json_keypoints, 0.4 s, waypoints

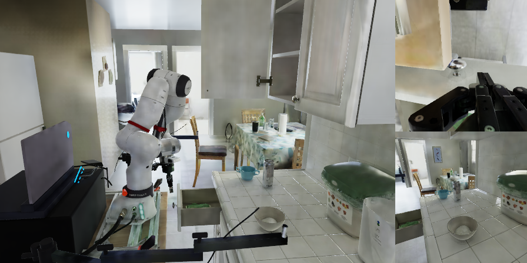R 142 326 -56, 11 -24 -96, 3 97 -24, 0. Camera 130 -1042 646, 12 96 -24, 99 -12 0
{"arm": {"points": [128.7, 354.5, 59.6, 141.2, 315.8, -53.7, 141.8, 335.3, -58.5]}}

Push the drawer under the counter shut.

{"arm": {"points": [163.6, 363.3, 15.3, 190.8, 315.3, -91.8, 191.3, 334.2, -98.2]}}
